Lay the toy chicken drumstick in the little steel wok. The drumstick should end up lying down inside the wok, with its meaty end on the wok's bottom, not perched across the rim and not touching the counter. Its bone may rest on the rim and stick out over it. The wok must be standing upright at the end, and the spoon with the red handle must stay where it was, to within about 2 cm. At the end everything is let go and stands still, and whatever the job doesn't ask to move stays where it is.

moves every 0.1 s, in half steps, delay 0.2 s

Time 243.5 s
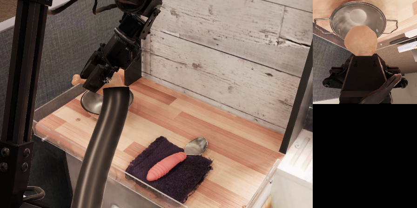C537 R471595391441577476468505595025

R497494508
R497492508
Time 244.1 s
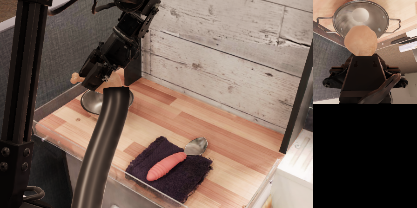C537 R471594392441577477468504595025

hold
R500514502
R502528504
R502532504
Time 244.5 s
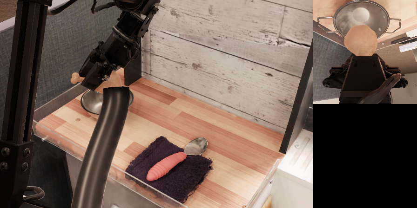C537 R471595392441577476468504595025

R501528504
R501520504
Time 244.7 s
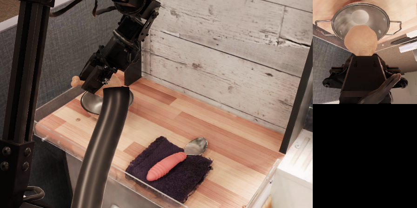C537 R471597392441577475468506595025

R502518502
R500516502
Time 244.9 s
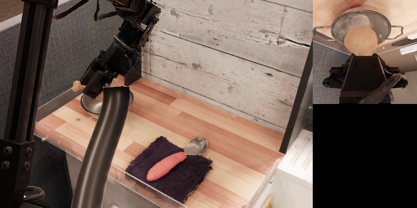C537 R471599392441577475469507595025

R500518502
R500518500
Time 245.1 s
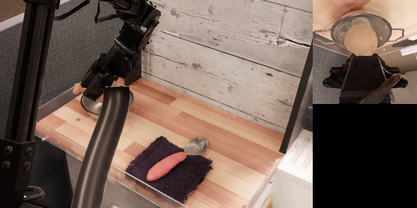C537 R471600392441577475470507595025

R500516500
R500510500
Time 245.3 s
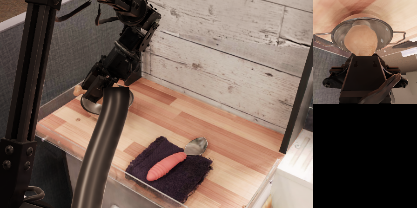C537 R471602392441577476470507595025

R500506500
R500504500
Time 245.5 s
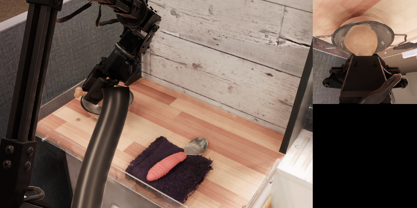C537 R471603392441577476470507595025

hold
R500504500
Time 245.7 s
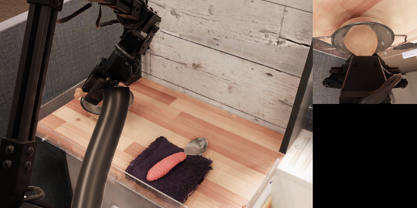C537 R471603392441577476470507595025

hold
hold
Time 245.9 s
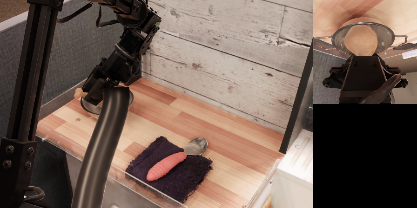C537 R471603393441577476469506595025

hold
hold
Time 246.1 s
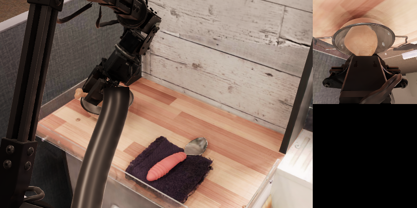C537 R471603393441577476469506595025

R500500500500500500516
R500500500500500500517
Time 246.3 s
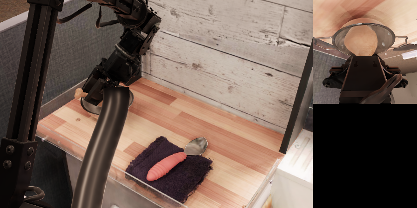C537 R471603393441577476469506595025

R500500500500500500512
hold
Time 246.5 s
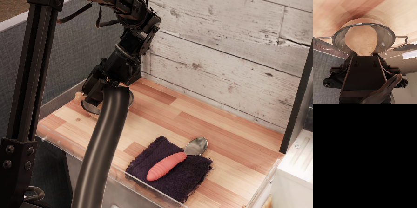C537 R471603393441577476469506595033

hold
hold
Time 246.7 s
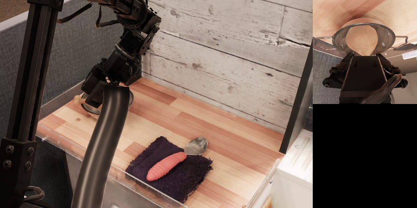C537 R471603393441577476469506595040

hold
R500484500
R500468500
R499442496500500500510
R501420496502500500510
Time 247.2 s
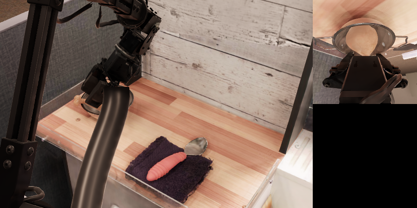C537 R471603393441577476469506595040

R501402492504500499506
R502398486
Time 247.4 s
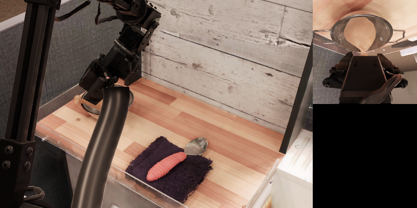C537 R470598392440576475468506594046

R503432490
R504468499
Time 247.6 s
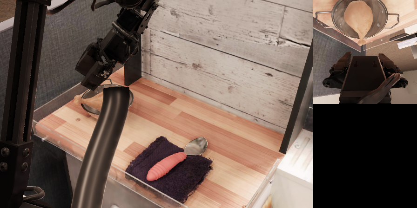C537 R470590391440576474467506594049

R504490499
R502492500
